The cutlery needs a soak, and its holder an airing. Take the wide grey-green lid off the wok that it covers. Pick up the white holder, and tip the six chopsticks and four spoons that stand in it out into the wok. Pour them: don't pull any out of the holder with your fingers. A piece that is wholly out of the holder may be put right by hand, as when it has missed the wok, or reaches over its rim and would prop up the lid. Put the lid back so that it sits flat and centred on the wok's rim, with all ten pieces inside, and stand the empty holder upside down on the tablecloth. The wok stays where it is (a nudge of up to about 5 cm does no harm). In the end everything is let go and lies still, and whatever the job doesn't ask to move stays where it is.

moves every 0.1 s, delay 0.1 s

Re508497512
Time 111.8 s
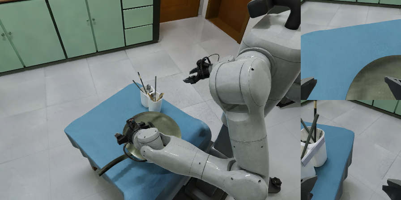C546 R553694487430558543551499586079e662645416 L470695392453558567582501557079e571646313

Re516494525
Re519492532
R500501498e517491533
Re515490533
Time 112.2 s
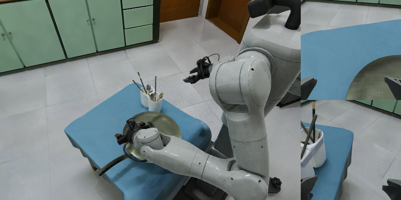C546 R553694487431558543552499585079e666643423 L470695392453558567582501557079e571646313

Re512489534
Re510488535
Re508488535
Re506487535
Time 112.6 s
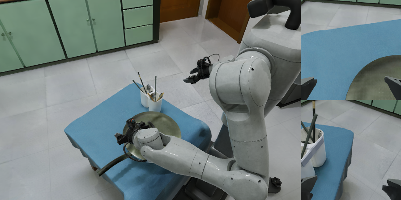C546 R553695487431558543552499585079e671638438 L470695392453558567582501557079e571646313

Re504486535
Re502485535
Re500485535
Re498484534
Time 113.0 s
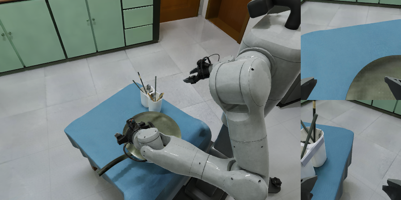C546 R553695487431558543552500585079e672632452 L470695392453558567582501557079e571646313

Re496483534
Re493483533
Re491482533
Re489482532
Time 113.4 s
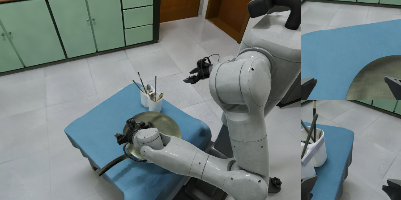C546 R553695487431558543552500585079e671626463 L470695392453558567582501557079e571646313

Re491487523
hold
hold
hold
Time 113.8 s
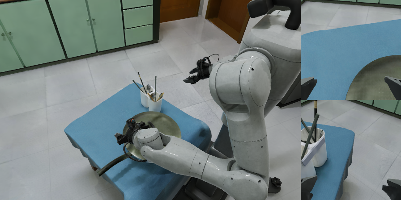C546 R553694486430558542551499586079e668622470 L470695392453558567582501557079e571646313

hold
R497503497500501499500 L504500501500500500469
R493506493499502499500 L508501502500500500469
R485512484497504499500 L518502504500500500481
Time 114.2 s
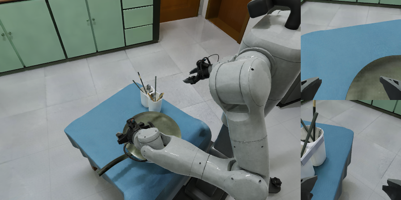C546 R553695486431559543552498585079e667624469 L470695392453558566582502557059e572646313

R480517479497506498500 L525502505
R483511483498504499500 L520502504
R483511483497503499500 L519502504
R481515481497505497500 L523501504
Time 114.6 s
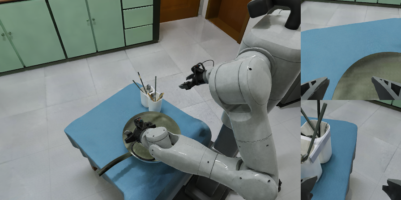C546 R547701480436562546558499582079e661635463 L477696393453558566582502557049e578644313

R478516476497505498500 L526502505
R477516476497505499500 L526502505501501499500
R478518477497506497500 L527502506
R478517477496505497500 L526503505
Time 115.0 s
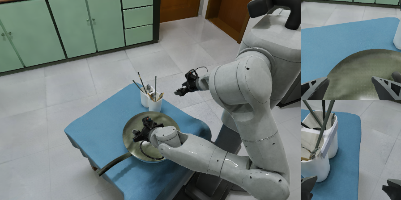C546 R540708472442566548564499577079e652645455 L487696395453557567582501557049e584640313

R477516477496505498500 L526502505
R479517477497506498500 L526502505
R479516477497505498500 L525502505
R486509486498503499500 L516501503
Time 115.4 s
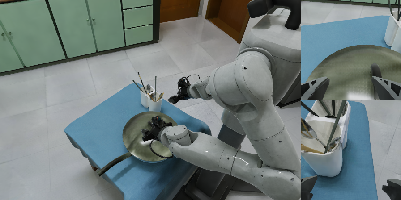C546 R532715463449570549570500572079e641653446 L496697397453557567582501557049e591637313

R489507490499502499500 L513501503
R490508490499503499500 L512500503
R489508488498503499500 L514501503
R491506490 L511501502
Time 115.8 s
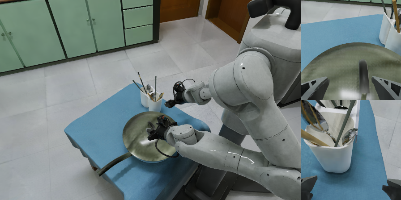C546 R528719459453572550573500569079e634656441 L501698398453558567583501556049e595634313

R492504492499501499500 L509501502
R494503494 L507500501
R494503495499501500500 L506500501
R495503495 L506500501501500499500
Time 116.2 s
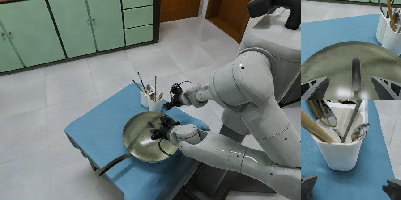C546 R525720456454574550574500567079e630657439 L504698399453558567583501556049e596632312

R495503494499502499500 L506500502
R495503494 L506500501
R495502495 L504500501
R497500498 L502500501
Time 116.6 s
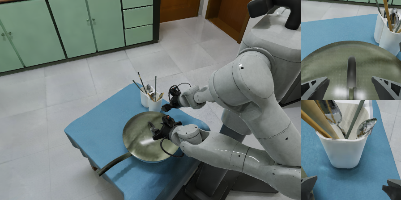C546 R524722454456575550575500566079e628657437 L506698399454557568583500556049e597631312

R498499499
hold
hold
hold
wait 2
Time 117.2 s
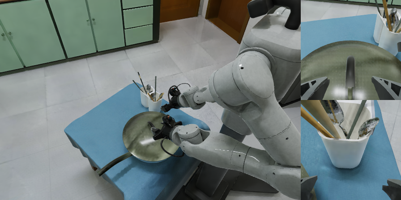C546 R524722454456575550575500566079e627657437 L506698399454557568583500556049e598631313

hold
R499500501 L500501500500500500491
R498501503499500501500 L500502501500500500491
R496502504498501502500 L499503502500500500495
R497503506 L498503503
R497503507498501501500 L497503503
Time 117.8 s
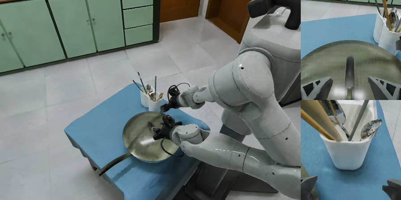C546 R522722455455574549576502566079e627657437 L506699400454557568583500556041e597632313

R496502506 L497504504
R496502507498501502500 L497505504
R496502506 L497505504
R497502507498501501500 L497505504
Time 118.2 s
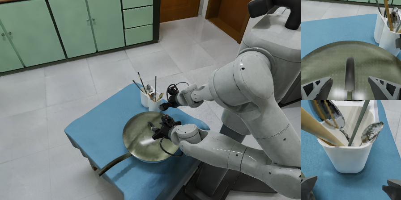C546 R520723456454575547576506565079e626657438 L505700401454557568583500556041e596634314

R497503507498501501500 L497504504
R497503507498501501500 L497504504
R497503506498500501500 L497505504
R496502507498500502500 L496505504
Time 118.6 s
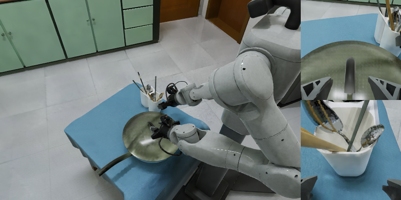C546 R519724458453576545576509564079e625657439 L504701402454557568583500556041e595635315

R497502507498501501500 L497504504
R498502508498501501500 L497504504
R496502507 L497505504
R497503506499501501500 L496505504
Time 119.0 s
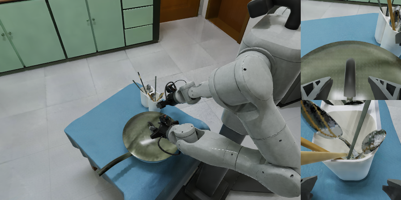C546 R517725460451576543576512564079e624657440 L503703404454557568583500556041e594637316

R496503506 L497505504
R495502504 L497505504
R495502504 L497504504
R495503503500501499500 L497504504500500500495
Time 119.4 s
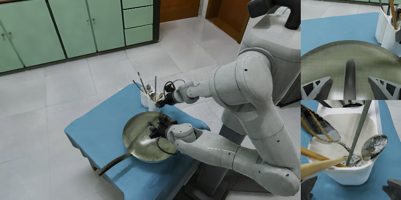C546 R515726462451576543576513564079e622657440 L502705405454557568583500556041e593639317

R494503503 L497504504500500500495
R493502503501500499500 L497504503
R495502504 L497504503
R495502503501500498500 L497504503
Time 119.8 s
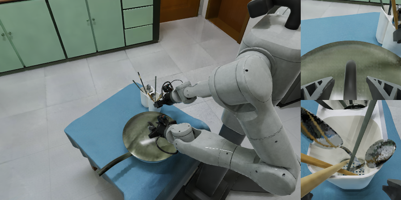C546 R513727463453576544577511563079e620657440 L501706407454557568582500557037e592640318

R495503502 L498504503
R494502503502500498500 L498503503
R495503504 L498503503
R495503503502500498500 L497503503
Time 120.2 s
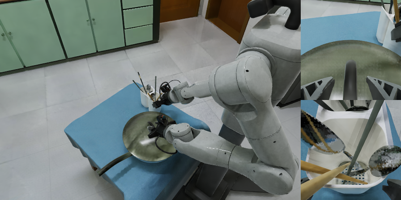C546 R511728464455576546577507563079e616657440 L501707408454557568583500556037e591641319

R496503504 L497504503
R496503504502500498500 L497504504
R496503505502500498500 L498503504
R495503504 L498503503
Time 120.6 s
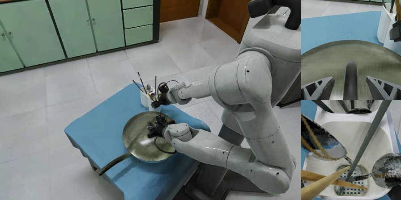C546 R510729465457576548577504563079e613656440 L500709409454557568583500556037e590642320

R496503504501500498500 L498503503
R496503504 L497503503
R496503504 L497503504
R496504505 L497504503
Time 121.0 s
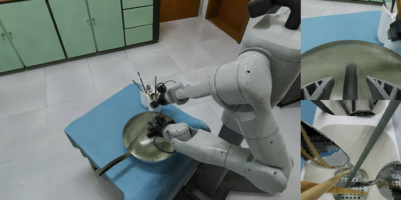C546 R508731467458577549577502563079e610656440 L499710410454557568583500556037e589643321

R497504505501500499500 L498504503
R496503505 L498503503
R496503504 L498502503
R496503504 L498502503
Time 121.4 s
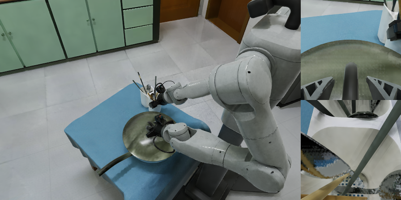C546 R507732469459577549577500563079e607655441 L499711411454557568583500556037e588644322

R497503504 L498502502
R497502504 L498502502
R498501503500500500460 L499501501500500500464
R499500501500500500460 L499501501500500500464
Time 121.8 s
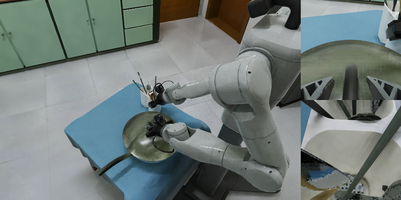C546 R506733470459577549577500564078e606655441 L498712411454557568583500556030e587645322

R500500501500500500460 L499500501500500500478
R500500500500500500460 L499500500500500501485
R500500500500500500460 L499500500500500501485
L499500500500500500485
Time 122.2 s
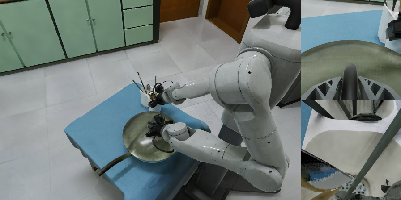C546 R506733470459577549577500564077e605655441 L498712412454557568583500556017e587645322

hold
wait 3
R500497501
R500494501
R500487501500498500490
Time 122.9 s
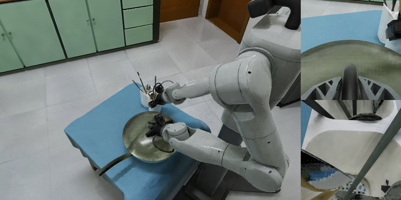C546 R506732470459577549577500564077e606655442 L498712412454557568583500556017e587645322

R500482501500496500490 L499499499
R500478502500491501490 L499494499
R500477501500487501490 L499490499
R501477502501483501490 L499483499
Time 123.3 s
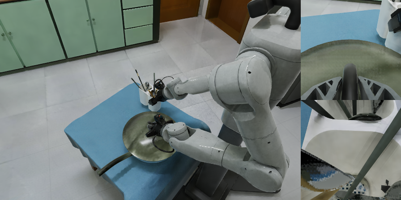C546 R506725470454577544568500573077e611654446 L498711411454558567582500557016e588645322

R499476500500481501490 L498478500
R499475501501480500490 L497475496
R498473502501480500490 L495475491
R497473500501480500490 L493475484
